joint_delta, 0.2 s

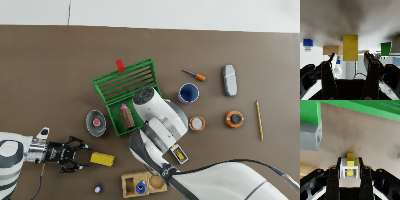R joints 22 28 16 -100 -7 95 5, 407 -104 35, -42 -32 -85, 60 -80 0, 33. L joints 1 0 -1 -151 -63 107 -29, 338 225 54, -18 -86 -47, 98 -20 -1, 59. Camera 449 0 875, 16 -2 -99, 2 -100 2

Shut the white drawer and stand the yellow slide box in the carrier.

R499498499484500513500499 L493507494497487510512501
